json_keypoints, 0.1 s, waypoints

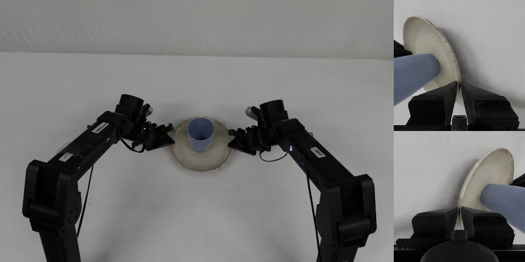R 422 -94 39, 16 64 -76, 1 76 64, 7. L 425 96 42, 15 -65 -75, -2 75 -66, 7. Camera 12 -10 881, 48 3 -88, 4 -100 -1
{"right": {"points": [403.2, -169.9, 129.5, 422.2, -103.9, 30.2, 422.4, -83.4, 47.5]}, "left": {"points": [406.6, 174.0, 131.3, 424.5, 106.3, 32.9, 425.0, 86.3, 50.3]}}

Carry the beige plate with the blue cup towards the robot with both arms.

{"right": {"points": [401.9, -169.8, 172.8, 421.5, -100.4, 76.4, 421.4, -85.2, 89.4]}, "left": {"points": [405.7, 173.3, 175.7, 423.8, 103.8, 79.1, 424.2, 88.6, 92.2]}}
